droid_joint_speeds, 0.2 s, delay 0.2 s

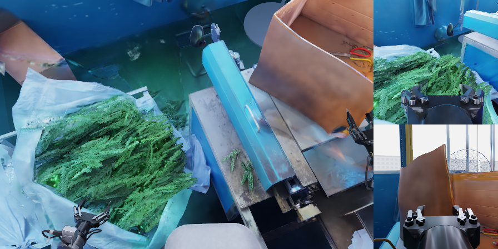R joints -5 -14 -54 88 101 30 -30, 519 -584 273, 98 21 5, 21 -98 0, 59. L joints 120 -71 -71 -136 -26 30 29, 299 336 21, 79 -19 -58, -25 -97 -2, 88. Camera 52 6 1213, 42 -1 -91, -4 -100 0

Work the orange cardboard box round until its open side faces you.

[-0.01, -0.04, -0.01, 0.12, -0.04, 0.03, 0.08, 0.35, 0.00, 0.00, 0.00, 0.00, 0.00, 0.00, 0.00, 0.00]
